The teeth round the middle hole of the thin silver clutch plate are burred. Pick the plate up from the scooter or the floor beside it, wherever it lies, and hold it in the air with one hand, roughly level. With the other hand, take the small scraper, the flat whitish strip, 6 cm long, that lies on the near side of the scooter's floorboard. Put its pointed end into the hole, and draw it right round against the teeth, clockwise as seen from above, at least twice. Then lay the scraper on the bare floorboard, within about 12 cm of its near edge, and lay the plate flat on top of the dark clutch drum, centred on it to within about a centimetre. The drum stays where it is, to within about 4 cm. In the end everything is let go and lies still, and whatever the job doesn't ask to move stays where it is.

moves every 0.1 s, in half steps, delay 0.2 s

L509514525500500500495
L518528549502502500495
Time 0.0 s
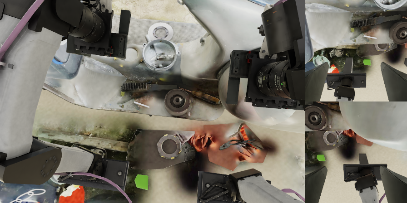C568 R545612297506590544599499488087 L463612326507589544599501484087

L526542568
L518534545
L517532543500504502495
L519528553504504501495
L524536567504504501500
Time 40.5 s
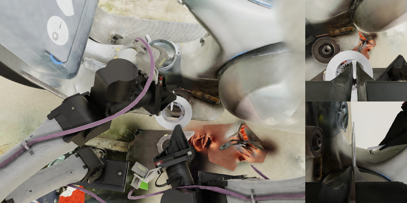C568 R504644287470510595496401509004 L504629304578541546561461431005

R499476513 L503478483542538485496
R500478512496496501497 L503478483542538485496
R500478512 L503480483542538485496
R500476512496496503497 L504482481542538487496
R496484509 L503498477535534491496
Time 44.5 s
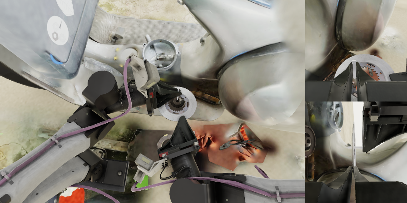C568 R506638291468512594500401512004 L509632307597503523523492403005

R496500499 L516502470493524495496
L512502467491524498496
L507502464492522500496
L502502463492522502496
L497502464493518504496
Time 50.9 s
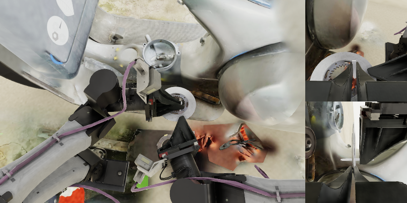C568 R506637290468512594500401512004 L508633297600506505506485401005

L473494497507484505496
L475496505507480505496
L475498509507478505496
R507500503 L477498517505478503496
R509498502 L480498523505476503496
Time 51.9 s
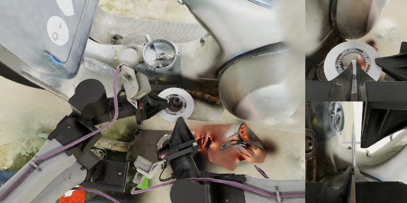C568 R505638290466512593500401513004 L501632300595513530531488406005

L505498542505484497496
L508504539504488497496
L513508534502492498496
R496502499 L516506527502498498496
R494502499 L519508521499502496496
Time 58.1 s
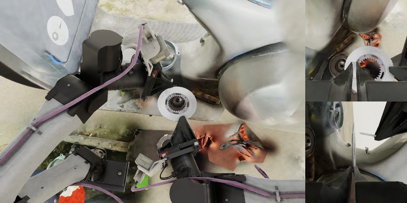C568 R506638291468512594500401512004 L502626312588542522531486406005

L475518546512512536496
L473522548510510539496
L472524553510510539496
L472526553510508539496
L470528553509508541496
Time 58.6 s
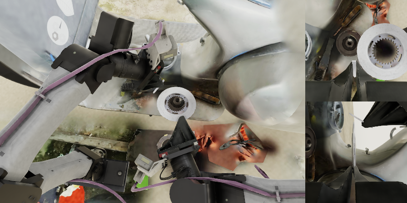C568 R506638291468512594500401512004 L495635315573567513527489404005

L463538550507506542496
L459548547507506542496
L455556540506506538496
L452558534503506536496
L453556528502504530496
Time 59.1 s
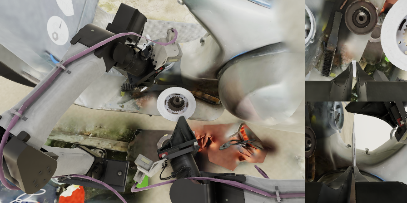C568 R506638290467512594500401512004 L486646320550586508524495403005

L451568520498504531496
L449578513496502531496
L449584511496502529496
L455586509495502527496
L463584508497502523496
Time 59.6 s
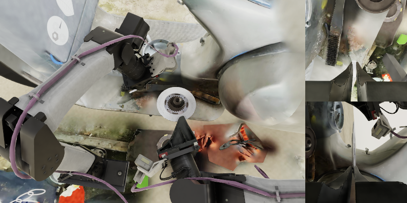C568 R506638290468512594500401512004 L477658322532595506522499402005

L471580506496500521496
L478558504497500515496
L486548503496500511496
L493544504498500509496
L496544501497500507496
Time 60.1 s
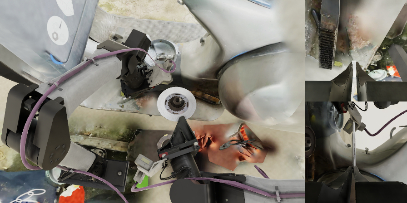C568 R506638290468512594500401512004 L471671322519598504520500402005

L496540499497498505496
L498534500497498505496
L500526502
L500524502
L502524502
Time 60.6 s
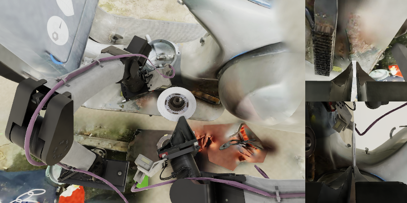C568 R506638290468512594500401512004 L469677322516599504521501402005

L504528501
L504530499
L504524499
L504516499
L504514499
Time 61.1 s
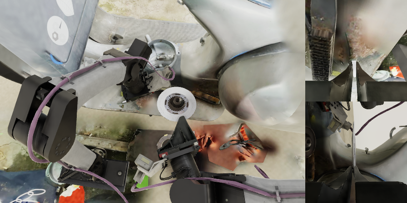C568 R506638290468512594500401512004 L469680322515599504521501402005

L504514499
L504514499
L504514499
L504514499
L504512499
L504508497
L502506498
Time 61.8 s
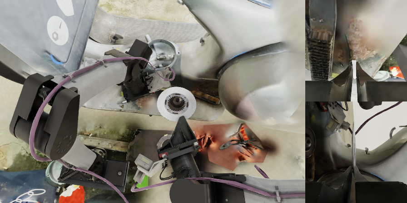C568 R506638290468512594500401512004 L469680322515599504521501402005

L502506498
L502506498
L502506498
L502506498
L502506498
L504506497
L504506497
L502506498
L502506498498500498514
L502504498498500498505
L504504497498500498510
L504504491493500497500
R499520513500510502497 L500484490494500499514
R497542525502520502497 L499464486492502502511
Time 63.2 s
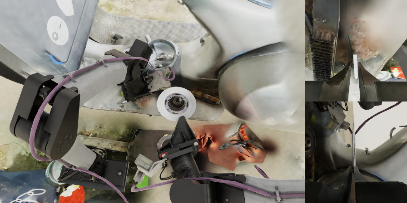C568 R506637291468511594502401512004 L469680323514599506521503402018

R501562533503526495497 L491438486495504505522
R513578534503530485497 L490412500504504507516
R522572526502524481497 L494412511509506506509
R525562523501524484497 L486404513514508507519
R526562525501524485497 L483398506512510510519
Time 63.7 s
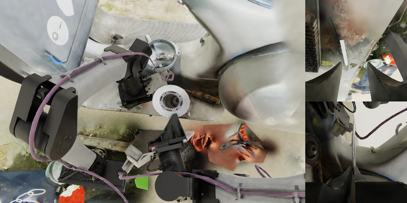C568 R501644295480508598507401509004 L465674318505600495521494402042

R522564526500522488497 L480394500510512510511
R518566529500522490497 L494420501511514502500
R510560529499520494497 L508448509511514496500
R511550524501520494497 L507464515511508496500
R512530518502516498497 L505468513511504496500
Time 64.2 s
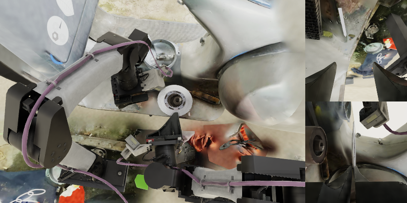C568 R503656300495507600503400508004 L461663316496600495518496402060

R515524513502514498497 L505468513511504496500
R515524513501514496497 L506468511511504496500
R515524513501514496497 L504472509509502496500
R515524513499514496497 L503480505505502497500
R517522513499514496497 L500492502
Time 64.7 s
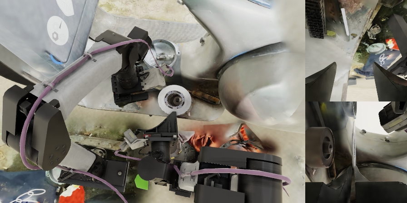C568 R502661303504506600504400506004 L462659317498600499516499401060

R517522513500512498497
R519524510502512498497
R518520508502510498497
R518514507499508494497
R517508505499506494497
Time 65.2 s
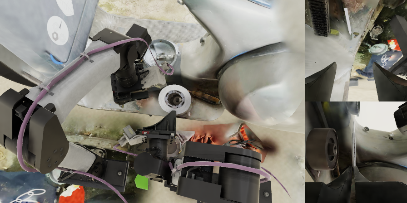C568 R502664305508505600506400505004 L462659318499600499516499401060

R517506505499506496497
R517504503
R517504503
R515504503
R511504502
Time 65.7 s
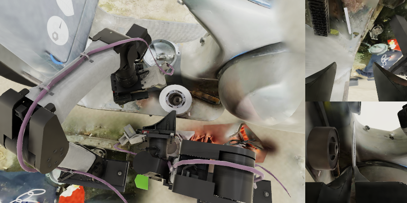C568 R503664305510505599504400505004 L462659318498600499516499401060

R508504500
R506504499
R506504499
R506504499
R506504499
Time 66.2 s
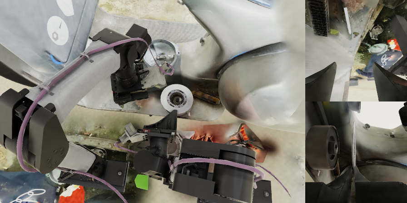C568 R503664306511505599504400505004 L462659318498600499516499401060

R504502499
hold
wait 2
R500516502
R500528502498502500497
R501534504
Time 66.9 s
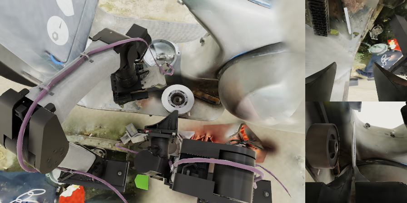C568 R504665306511505599504400505004 L462659318498600499516499401060

R496524503
R495518505499502506497
R491516506501500506497
R489516506502500508497
R489514504
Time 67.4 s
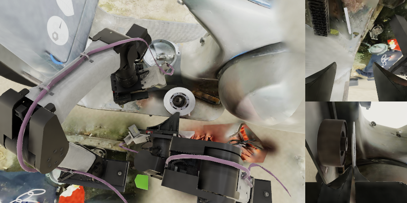C568 R506671306513507599501400507004 L462659318498600499516499401060

R487510507
R486510511
R486508511
R483504508
R481500506
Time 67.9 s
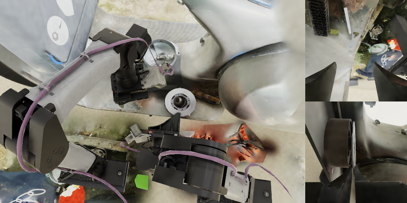C568 R507674307515506599502400506004 L462659318498600499516499401060

R481500506
R481502506
R481500506
R485500505
R488502502
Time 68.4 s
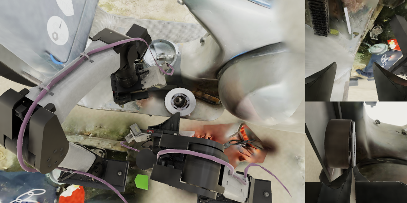C568 R506674307515506599502400506004 L462659318498600499516499401060

R492502502
R496502501
hold
hold
R498502500498500500532
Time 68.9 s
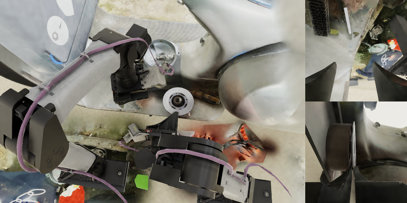C568 R505674307514506599503400506004 L462659318498600499516499401060

R498500500498500500532
R500498500501500506522
R500492500504502509500
R502494500
R504498499
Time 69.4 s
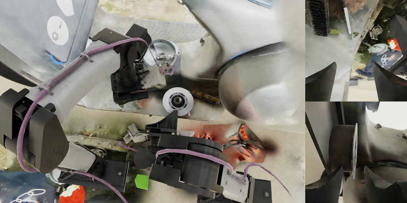C568 R504674308512507599505400506035 L462659318498600499516499401060

R503498483499500496500
R499496467499498496500
R503478456501490506506
R508462451504484520506
R527446454501476514515
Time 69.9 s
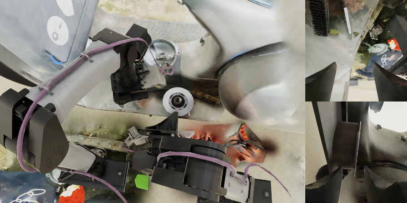C568 R504674304510509599496401509037 L462659318498600499516499401060

R538440455497470507512
R527458472498476502507
R507482486498484500500
R499502494498490492500
R501504494498492492500
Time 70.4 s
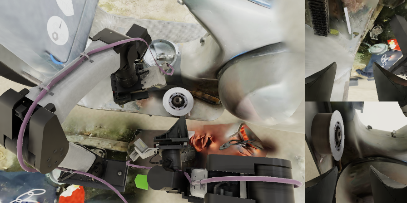C568 R508664298496509600505401509052 L462659318498600499516499401060

R503502493499494496500
R503502493
R501500496
hold
hold
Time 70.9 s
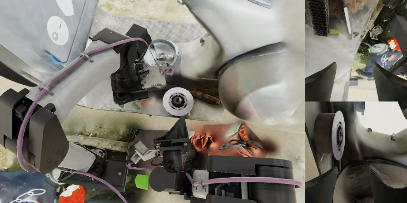C568 R508665297493510599501400510052 L462659318498600499516499401060

hold
hold
hold
hold
hold
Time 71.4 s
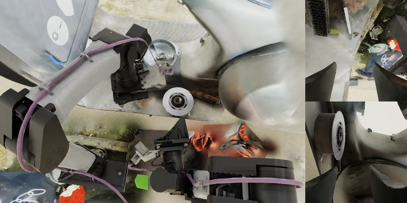C568 R508665297492510599501400510052 L462659318498600499516499401060

hold
hold
hold
hold
hold
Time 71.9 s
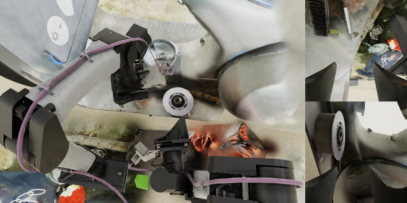C568 R508664297492510599501400510052 L462659318498600499516499401060

hold
hold
hold
hold
hold
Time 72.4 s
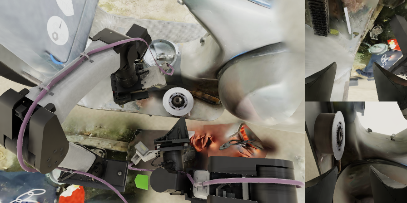C568 R508664297492510599501400510052 L462659318498600499516499401060

done
